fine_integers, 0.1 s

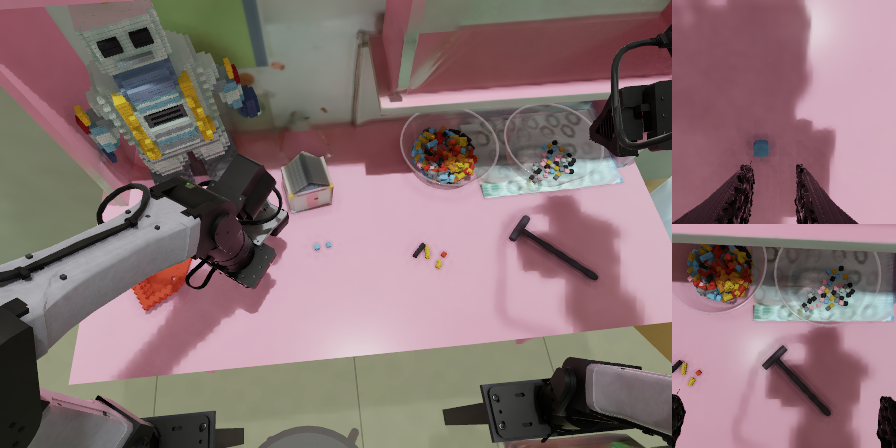R 281 -350 308, 48 1 -88, 2 -100 0, 94. L 248 142 42, 8 -7 -99, -57 -82 1, 24. Camera 2 24 704, 43 -4 -90, -9 -100 0
28062,-35024,30772,-30360,-320,-7759,9400,24754,14243,4182,29506,-9320,1444,2365

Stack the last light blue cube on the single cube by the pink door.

28058,-35015,30780,-30354,-319,-7764,9400,24940,14963,3676,29972,-8046,1868,2446
